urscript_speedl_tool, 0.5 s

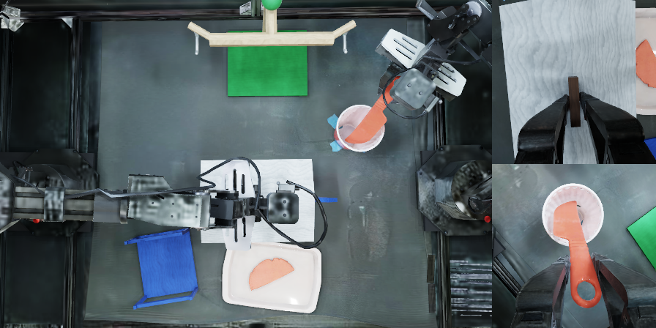R 249 703 175, -26 90 -34, -82 -2 58, 21. L 3 738 -24, 40 92 1, 1 0 -100, 10. Camera 900, -2 100 7, 100 2 0

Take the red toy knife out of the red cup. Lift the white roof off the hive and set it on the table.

speedl(in_tool([0.052, 0.010, -0.092, 0.00, 0.00, 0.00]), a=5) # right
rq_move(255) # right
speedl(in_tool([0.045, 0.000, -0.092, 0.00, 0.00, 0.00]), a=5) # left
rq_move(255) # left
